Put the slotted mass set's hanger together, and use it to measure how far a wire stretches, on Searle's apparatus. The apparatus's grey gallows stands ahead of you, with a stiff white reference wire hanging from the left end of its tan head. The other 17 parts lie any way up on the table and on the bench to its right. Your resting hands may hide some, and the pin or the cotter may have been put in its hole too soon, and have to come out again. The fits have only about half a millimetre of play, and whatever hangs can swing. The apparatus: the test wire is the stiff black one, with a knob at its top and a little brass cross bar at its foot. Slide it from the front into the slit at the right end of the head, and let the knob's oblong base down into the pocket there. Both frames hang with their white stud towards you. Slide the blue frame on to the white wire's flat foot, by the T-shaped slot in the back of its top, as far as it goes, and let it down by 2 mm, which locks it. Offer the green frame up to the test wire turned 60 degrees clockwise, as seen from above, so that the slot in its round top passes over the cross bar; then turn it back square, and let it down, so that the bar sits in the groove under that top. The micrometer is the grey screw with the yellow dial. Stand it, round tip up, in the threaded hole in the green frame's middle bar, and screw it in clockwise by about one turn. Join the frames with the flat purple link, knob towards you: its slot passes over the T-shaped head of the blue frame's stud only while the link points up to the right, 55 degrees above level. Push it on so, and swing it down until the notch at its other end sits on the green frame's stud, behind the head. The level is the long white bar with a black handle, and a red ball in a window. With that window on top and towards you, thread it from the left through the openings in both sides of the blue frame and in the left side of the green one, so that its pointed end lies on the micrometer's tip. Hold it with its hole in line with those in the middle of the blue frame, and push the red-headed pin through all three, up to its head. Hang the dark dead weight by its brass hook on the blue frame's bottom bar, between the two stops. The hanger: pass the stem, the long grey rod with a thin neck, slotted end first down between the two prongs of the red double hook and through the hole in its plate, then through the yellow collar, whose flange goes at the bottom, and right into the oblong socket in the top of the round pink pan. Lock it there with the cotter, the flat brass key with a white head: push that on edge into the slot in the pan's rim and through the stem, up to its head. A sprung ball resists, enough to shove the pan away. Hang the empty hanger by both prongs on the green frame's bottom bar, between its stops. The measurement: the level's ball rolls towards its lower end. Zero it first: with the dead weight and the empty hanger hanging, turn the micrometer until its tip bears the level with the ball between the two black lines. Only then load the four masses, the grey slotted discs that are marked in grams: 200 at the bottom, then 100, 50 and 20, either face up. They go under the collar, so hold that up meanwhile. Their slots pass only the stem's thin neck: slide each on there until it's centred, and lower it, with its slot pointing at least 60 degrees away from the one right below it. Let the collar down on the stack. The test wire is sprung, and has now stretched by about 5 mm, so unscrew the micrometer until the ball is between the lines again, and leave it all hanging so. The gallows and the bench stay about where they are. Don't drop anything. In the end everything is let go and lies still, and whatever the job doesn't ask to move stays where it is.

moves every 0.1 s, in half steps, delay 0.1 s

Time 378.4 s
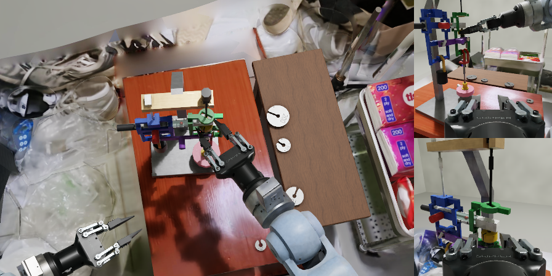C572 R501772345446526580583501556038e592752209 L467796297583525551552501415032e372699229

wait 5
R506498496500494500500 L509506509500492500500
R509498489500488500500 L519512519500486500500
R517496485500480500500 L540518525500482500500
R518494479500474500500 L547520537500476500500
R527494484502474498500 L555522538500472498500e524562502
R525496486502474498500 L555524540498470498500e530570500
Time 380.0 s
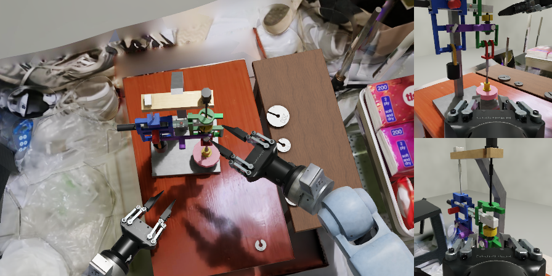C572 R508769339422526557560501580038e611743216 L484806315555525579582501443032e383722234

R504502500 L539526541500470500500e558576500
L546518531500478496500
L541522533500478500500
L535528544500472502500
L547518533500478498500
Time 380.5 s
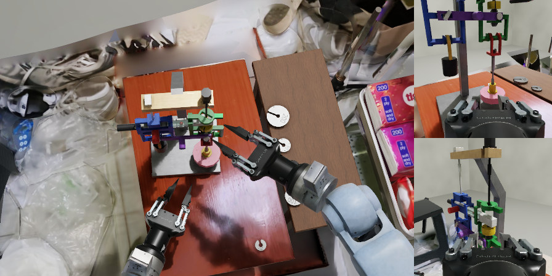C572 R508769339422526556559501581038e612743217 L493812325535525590593502463032e396737236

L528518530500486500500
L514518533500488502500
L512514533500490500500
L512512525500494500500
L507510520500494500500
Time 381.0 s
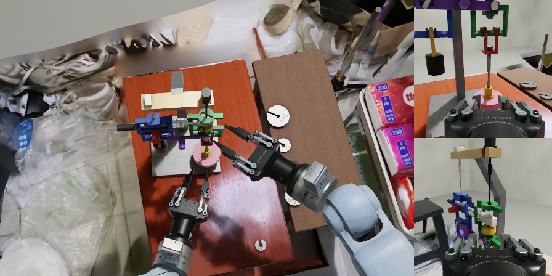C572 R508770339422526556559501581038e612743217 L500815332525525593597501474032e409746239

L503506518
L503504516
L501506516
L503504518
L503504518
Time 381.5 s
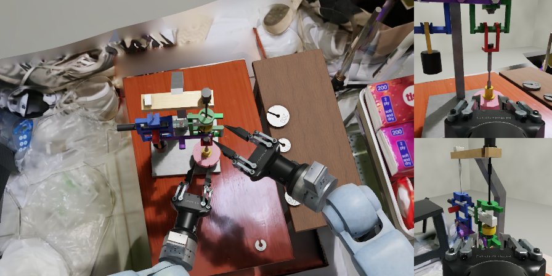C572 R508770339422526556559501581038e612743217 L501817336523525594597501476032e412748240

L503502516
L503500508
L502500504
hold
hold
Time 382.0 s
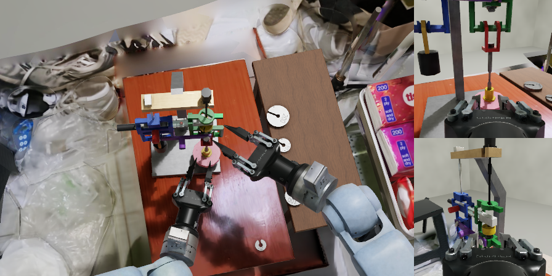C572 R508770339422526556559501581038e612743217 L502817338523525594597501476032e413748242

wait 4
L503502514500504500500
L506504524
L502504528500504502500
L503502514
L501502512
L503506512
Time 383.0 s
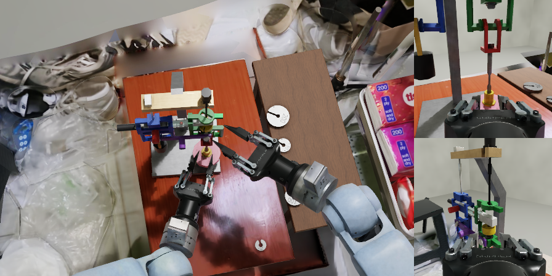C572 R508770339422526556559501581038e612743217 L503818342526525593596501473032e414748244

L503504516
L501504514
L503504514
L503504512
L501502508
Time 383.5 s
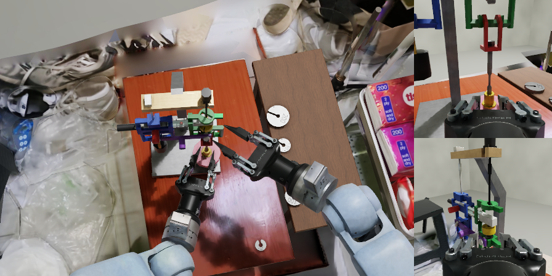C572 R508770339422526556559501581038e612743217 L504819346526526593596501473032e416748246

hold
hold
hold
L500500500500500500469
L500500500500500500469
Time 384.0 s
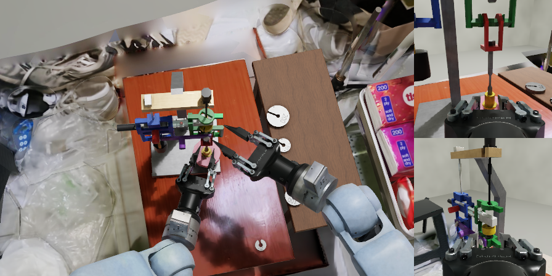C572 R508770339422526556559501581038e612743217 L504820346526526593596501473027e416748246

L500500500500500500479
L500500500500500500483
L500500500500500500483
L500500500500500500483
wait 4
L500494500500504500490
L502488500500506500490
L498486500500506500490
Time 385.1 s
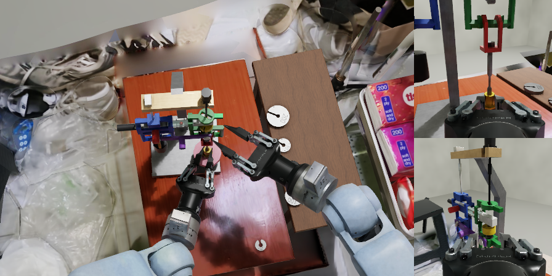C572 R508770339422526556559501581038e612743217 L504819347527526593596501471018e415748246

L500486498500508500490
L498486498500508500490
L498488498500506500490
L500488498500508500490
L500486496500508500490
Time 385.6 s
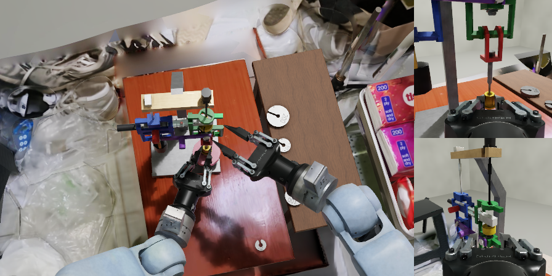C572 R508770339422526556559501581038e612743217 L505815347533525591594501466018e411745247

L496488498500506500490
L500488498500508500490
L500486498500508500490
L496488500500506500490
L500488498500508500490
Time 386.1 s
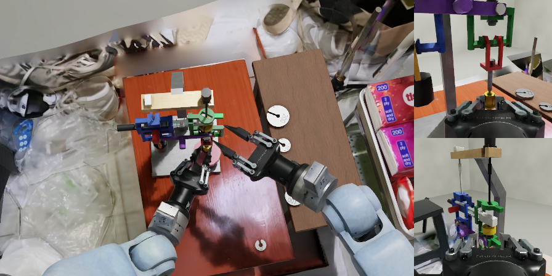C572 R508770339422526556559501581038e612743217 L505812346539525589591500460018e407742248

L500488496498510502490
L496490498498506502490
L498486500500506500490
L502488498500508500490
L498490498500506500490
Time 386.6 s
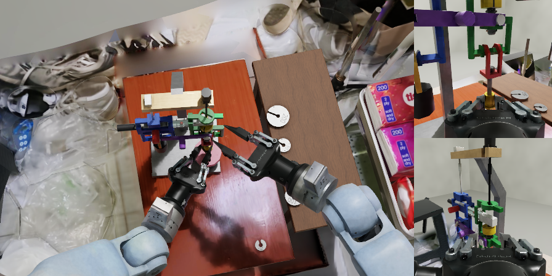C572 R508770339422526556559501581038e612743217 L505809346545526586588500453018e403739248

L498490498500508500490
L500488496500510500490
L496488500
L496488500500506502490
L500488496500508502490
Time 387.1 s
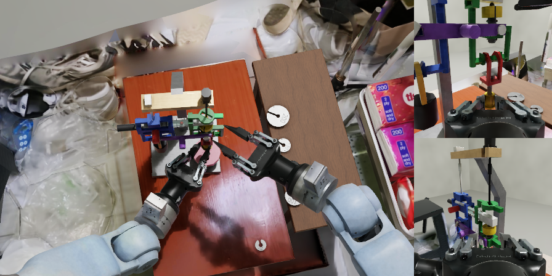C572 R508770339422526556559501581038e612743217 L505806346550525583585500448018e400735249

L496490500500506500490
L498490498500506500490
L498486498500508500490
L498488498500508500490
L498496500
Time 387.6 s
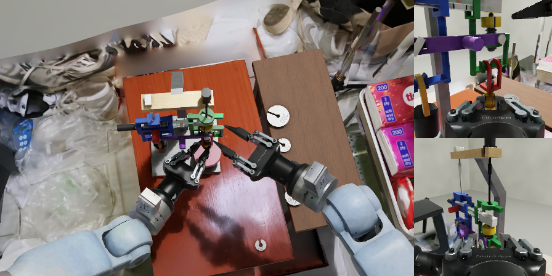C572 R508770339422526556559501581038e612743217 L505803346556525579582500442018e397733250

hold
L498502496
hold
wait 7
R510514505500502498533
R523528510498504496533
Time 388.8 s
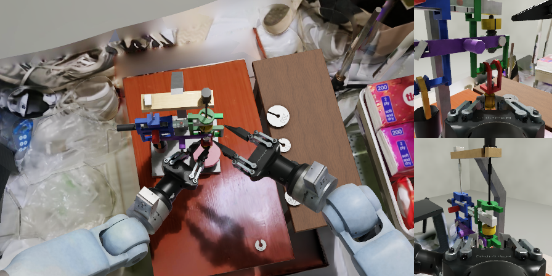C572 R509770339422526556559501581042e612743217 L505802346557525578581500441018e397732250

R537546517496508494523
R546552521496510494507
R537544515496508496500
R537544515496506496500
R542548519496508496500
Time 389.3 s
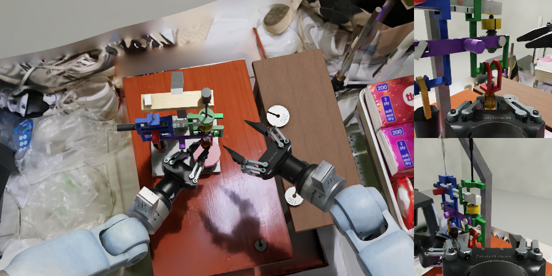C572 R517780343426531560563501578070e612742216 L505802346557525578581500441018e397732250

R548556521496510494500
R531536514498506496500
R531536516496506496500
R540544519496508496500
R548554523496510496500
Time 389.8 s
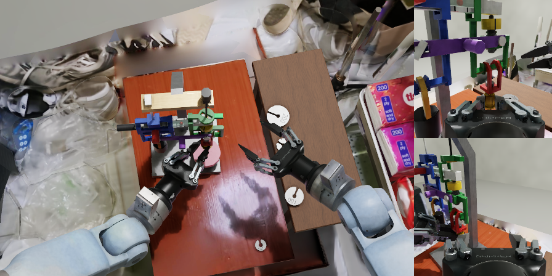C572 R527791347431536563568501574070e612743217 L505802346557525578581500441018e397732250

R531538514498506496500
R531536516498506496500
R540544519496508496500
R548556521494510494500
R531536516498506496500
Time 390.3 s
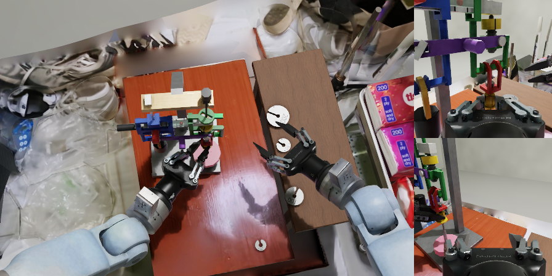C572 R536803350436540566572501569070e611744218 L505802346557525578581500441018e397732250

R531534516498506496500
R540544519496508496500
R546556521496508494500
R529538514498506496500
R529538514496506496500
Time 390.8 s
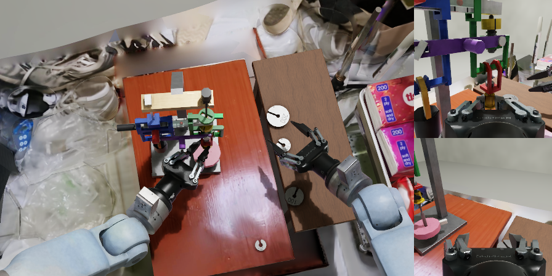C572 R546813355442545568576500565070e609745221 L505802346557525578581500441018e397732250

R535546517496508496500
R544552519496508496500
R529538512496506496500
R513534517
R504532522498502498500
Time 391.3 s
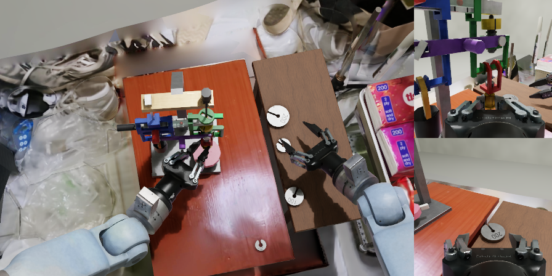C572 R554823359447549570580500560070e608747225 L505802346557525578581500441018e397732250

R503532520
R501524516498502498500
R499518512
R495512510
R493510511
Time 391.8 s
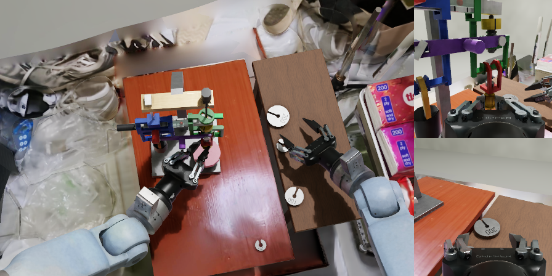C572 R555829363449550570581500559070e605749230 L505802346557525578581500441018e397732250

R489508511
R487508511
R487508511
R489506509
R492504505
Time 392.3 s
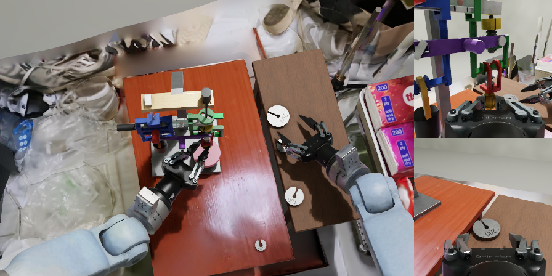C572 R553831365449550570581500559070e603751232 L505802346557525578581500441018e397732250

R496502502
R496500500
R496500500
R496500500
R494500500
R494500500
R494500500
R496500500
R496500500
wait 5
R490506507
R485512515
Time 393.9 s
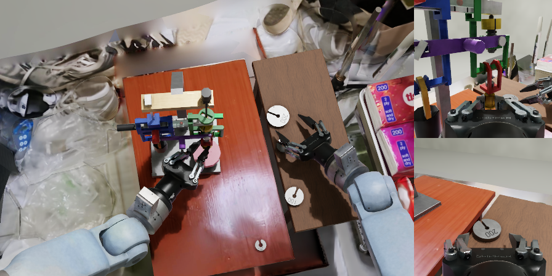C572 R553832366449550570581500559070e602751233 L505802346557525578581500441018e397732250

R483512517498500502500
R495508510
R497506508
R495510508
R493508511
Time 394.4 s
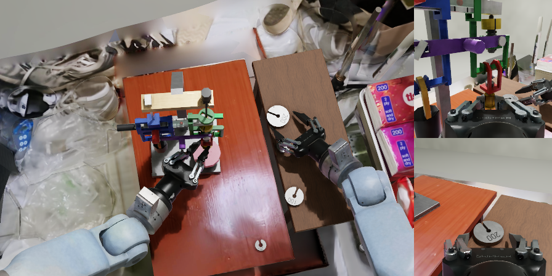C572 R550834369448550569581501559070e599752237 L505802346557525578581500441018e397732250

R495508510
R495508510
R493508509
R496504504
hold
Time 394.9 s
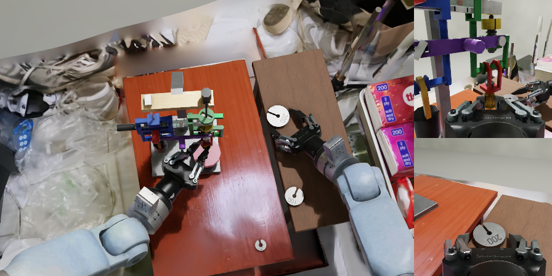C572 R548836371448550569581501559070e597753240 L505802346557525578581500441018e397732250

hold
hold
R502500500500502500460
R502500500500502500460
R500500500500500500460
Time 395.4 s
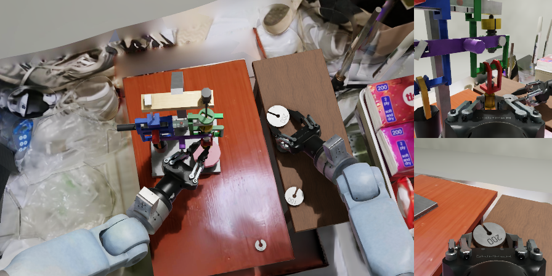C572 R548836372449550570581501559059e597753240 L505802346557525578581500441018e397732250

R500500500500500500460
R500500500500500500460
R502500500500500500460
R502500500
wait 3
R500482500
R500462500
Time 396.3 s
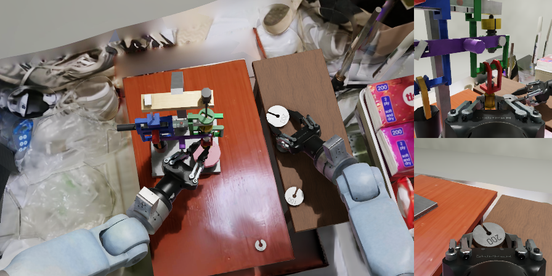C572 R548835371449551569581501559058e597753240 L505802346557525578581500441018e397732250

R490440497502494500490
R478426496504488500490
R459440483502474502490
R442456472502464502490
R440468468502462500490
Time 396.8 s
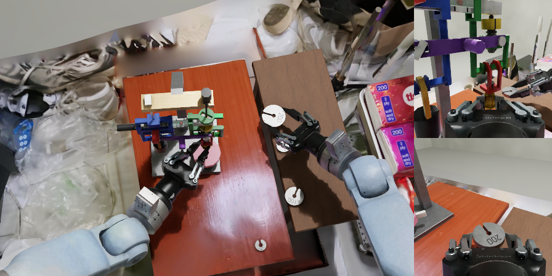C572 R542824367440551561572501569058e603750238 L505802346557525578581500441018e397732250

R438468469502460502490
R440468470502460502490
R444470472502462500490
R443472468502462500490
R444472470502462500490
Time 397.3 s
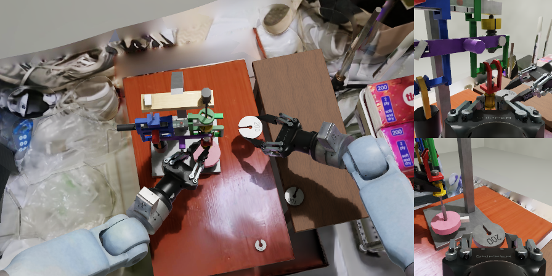C572 R527818357422551536543502590058e606747247 L505802346557525578581500441018e397732250

R467482486502478500490
R471482490502482500490
R466486480500478500490
R465480485500480502490
R475484492502486502490
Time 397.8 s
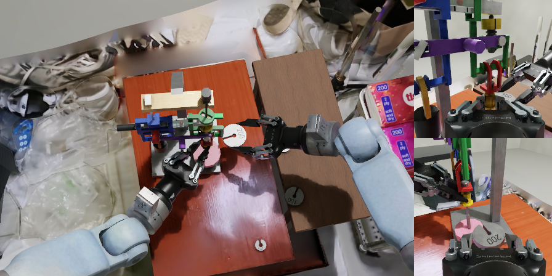C572 R517814351416551517521501598058e605745255 L505802346557525578581500441018e397732250

R479492491502490500490
R479494493500494500490
R479492493
R479492493500496502490
R481492493502494502490
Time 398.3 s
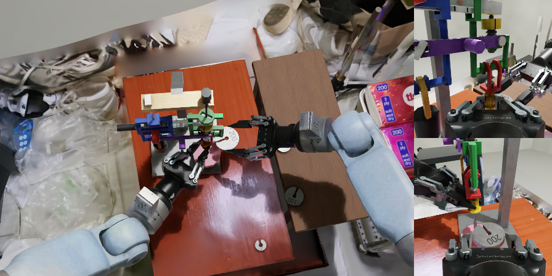C572 R513813349415551512514501599058e604745258 L505802346557525578581500441018e397732250

R482492495
R484492497500496500490
R486492497
R490492501
R494496500
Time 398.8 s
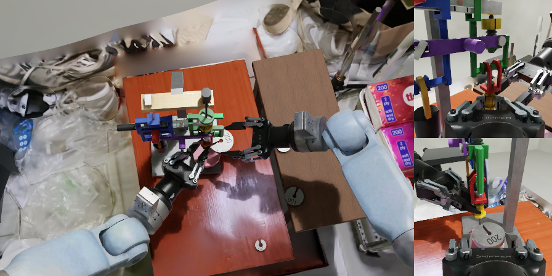C572 R510812347414551509511501599058e603745259 L505802346557525578581500441018e397732250

R496496500
R496496500
R494496502
R494496502
R496494502
R496496502
R496496502
R498496502
R496496502
R496496502
R498496502
R496496502
R496496502
R496496502
R496496502
R496496502
R498496500
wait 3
